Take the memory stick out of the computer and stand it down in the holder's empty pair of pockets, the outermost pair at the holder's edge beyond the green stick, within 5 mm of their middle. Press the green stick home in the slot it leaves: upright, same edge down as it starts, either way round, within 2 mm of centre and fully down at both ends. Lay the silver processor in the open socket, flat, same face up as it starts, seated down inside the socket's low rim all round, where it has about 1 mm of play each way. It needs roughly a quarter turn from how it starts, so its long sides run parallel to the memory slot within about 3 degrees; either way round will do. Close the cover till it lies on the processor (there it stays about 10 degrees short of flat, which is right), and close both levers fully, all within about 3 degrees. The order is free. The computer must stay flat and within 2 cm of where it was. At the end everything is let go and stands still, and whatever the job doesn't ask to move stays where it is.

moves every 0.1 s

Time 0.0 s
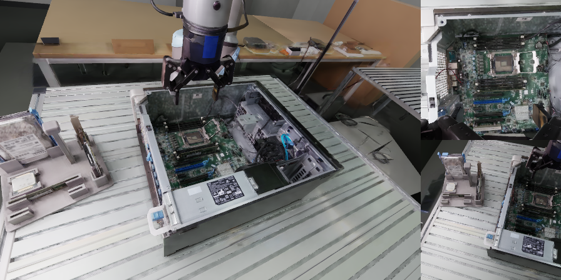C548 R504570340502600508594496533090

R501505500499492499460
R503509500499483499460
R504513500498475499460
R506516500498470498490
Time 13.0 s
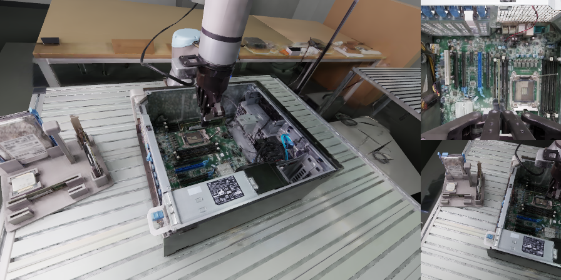C548 R511585339500600500462500592002

R490477495
R488479494500499500498
R486480493
R485482492500498500498
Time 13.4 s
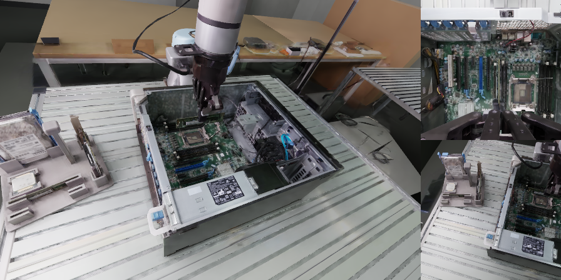C548 R509580338500600500461500592002

R483483491
R482486490
R481488489500498500498
R480490489
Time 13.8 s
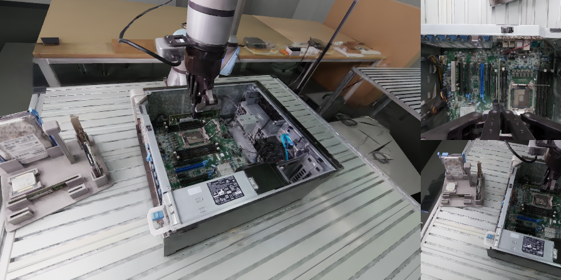C548 R505576336500600500460500592002

R479492489500498500498
R479494488
R478495488500498500498
R478497488
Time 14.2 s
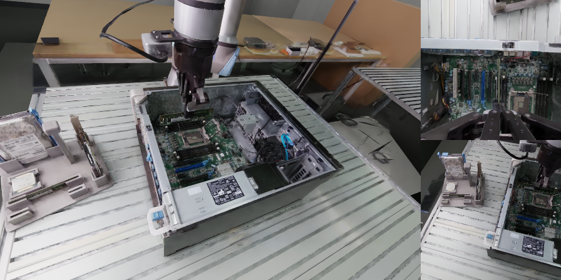C548 R500574333500600500459500591002

R478498488500498500498
R478499488500497500498
R478500488
R478500488
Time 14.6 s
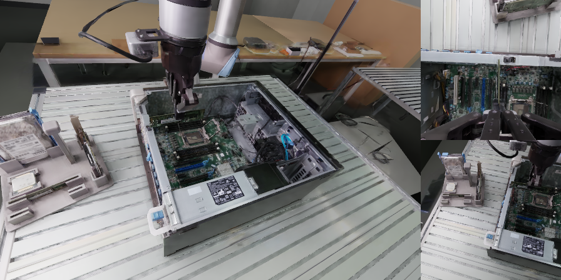C548 R494574330500600500457500590002

R478500488
R478500487500498500498
R478500488
R478500487500498500498
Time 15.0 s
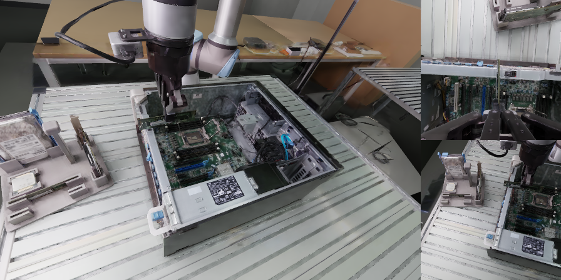C548 R489574328500600499456500590002

R478500488
R478500487500498500498
R477500487
R477500487501498500498
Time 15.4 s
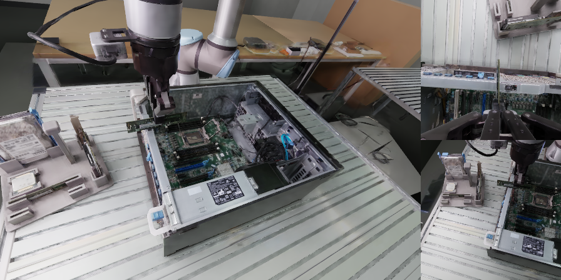C548 R484574325500600499455500589002

R477500488501498500498
R477500488501497500498
R478501489
R478501488
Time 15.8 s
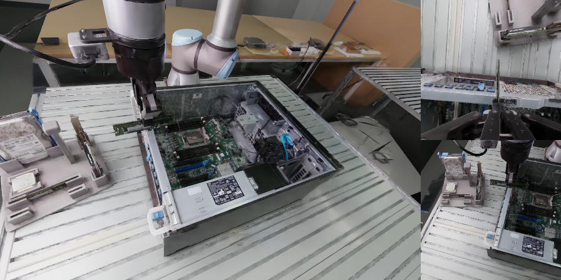C548 R479574322500600500453500588002

R478501488500498500498
R478500488
R478500488500498500498
R477500488
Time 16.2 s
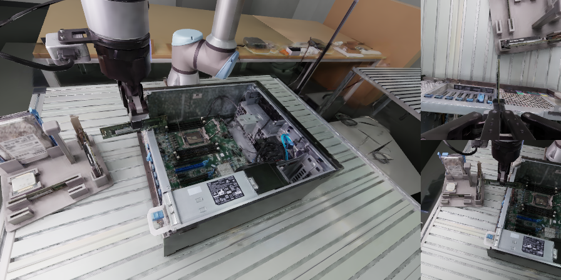C548 R474574319499600500452500588002

R477500487500498499498
R477500487
R478500488500498499498
R478501488
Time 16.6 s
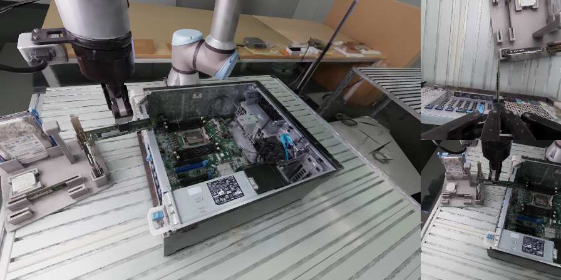C548 R468574316500600500451500587002

R478501488500498500498
R478501488
R478501488500497500498
R478500488
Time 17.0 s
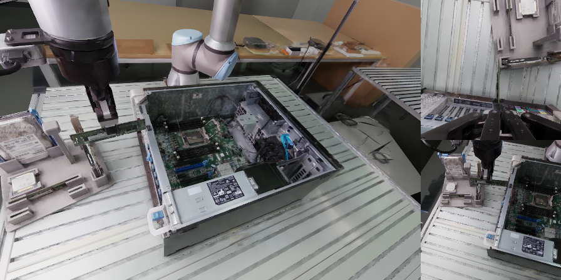C548 R463574314500600500449500586002

R477500488
R477500488
R478501488500498500498
R478501488
